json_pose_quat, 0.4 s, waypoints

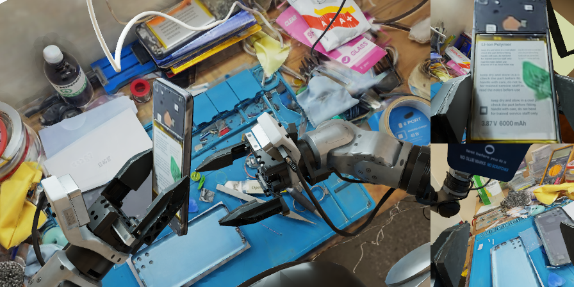R 207 -39 135, 15 99 2, 92 -14 -37, 79. L 240 6 227, 32 -94 15, -78 -17 61, 71. Camera 104 23 697, 27 -16 -95, -51 -86 0
{"right": {"position": [0.207, -0.039, 0.135], "rotation": [0.558, -0.607, -0.348, -0.447], "gripper": 0.079}, "left": {"position": [0.240, 0.006, 0.227], "rotation": [0.617, 0.626, -0.186, 0.439], "gripper": 0.071}}

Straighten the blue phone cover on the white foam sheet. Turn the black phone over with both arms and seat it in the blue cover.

{"right": {"position": [0.223, -0.052, 0.181], "rotation": [0.679, -0.495, -0.130, -0.527], "gripper": 0.080}, "left": {"position": [0.232, 0.000, 0.230], "rotation": [0.640, 0.611, -0.182, 0.429], "gripper": 0.050}}
